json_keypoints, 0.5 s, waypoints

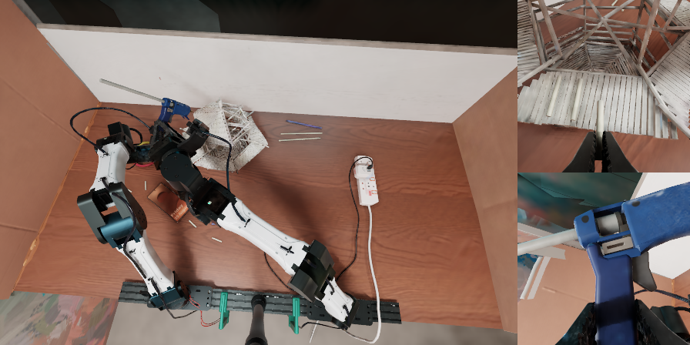R 390 268 411, 84 54 4, 24 -30 -92, 23. L 468 319 148, 43 -75 -51, -86 -51 3, 3. Camera 66 9 914, 40 3 -92, 7 -100 0
{"right": {"points": [289.6, 203.1, 406.7, 385.1, 274.7, 431.3, 395.4, 261.7, 391.3]}, "left": {"points": [416.6, 408.5, 208.7, 457.6, 312.7, 148.1, 477.6, 324.6, 147.3]}}

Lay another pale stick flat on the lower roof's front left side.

{"right": {"points": [289.6, 203.1, 406.6, 387.9, 271.3, 420.4, 392.7, 265.2, 401.9]}, "left": {"points": [430.7, 396.9, 204.0, 469.9, 297.8, 148.1, 487.7, 306.9, 147.9]}}
